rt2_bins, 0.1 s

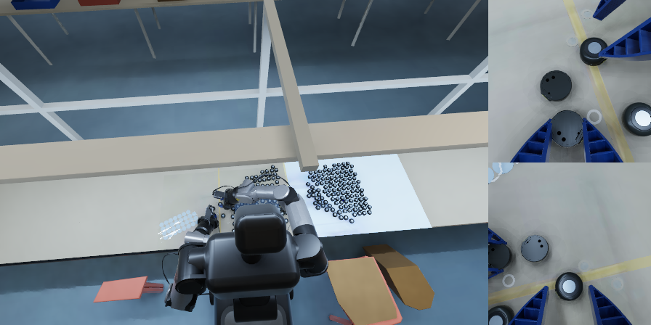R 392 145 41, 12 54 -83, 98 -21 0, 36. L 322 206 16, 66 -18 -73, -26 -97 1, 25. Camera -95 21 1420, 49 -3 -87, -8 -100 -1

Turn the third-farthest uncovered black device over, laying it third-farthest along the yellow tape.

0 128 128 128 128 128 128 164 128 128 127 129 128 126 220
